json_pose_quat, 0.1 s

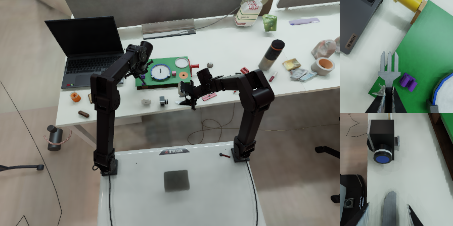R 318 -68 31, 8 75 -66, 99 -11 -1, 44. L 474 154 82, 34 21 -92, 52 -85 -1, 9. Camera -198 31 886, 46 -3 -89, -10 -100 -2
{"right": {"position": [0.318, -0.068, 0.031], "rotation": [0.278, -0.680, -0.607, -0.303], "gripper": 0.044}, "left": {"position": [0.474, 0.154, 0.082], "rotation": [0.058, -0.942, -0.264, -0.198], "gripper": 0.009}}

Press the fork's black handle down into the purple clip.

{"left": {"position": [0.490, 0.148, 0.091], "rotation": [0.044, -0.952, -0.215, -0.213], "gripper": 0.000}}
